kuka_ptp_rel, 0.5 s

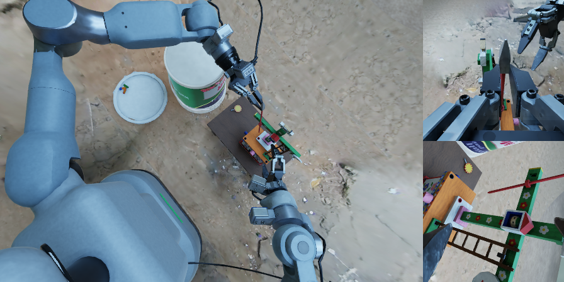R joints 24 19 -70 125 -4 -7 -27, 455 -74 475, 50 61 -62, 47 41 78, 100. L joints -26 -35 72 -80 -76 -5 62, 515 57 567, -1 -96 -28, -100 1 1, 10. Camera 274 3 1205, 9 11 -99, 77 -64 0

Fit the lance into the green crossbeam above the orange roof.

R: GRIP(101.4)
L: PTP_REL {A1 1.25, A2 -0.70, A3 0.33, A4 0.52, A5 0.39, A6 -1.30, A7 -0.66}
L: GRIP(0.0)
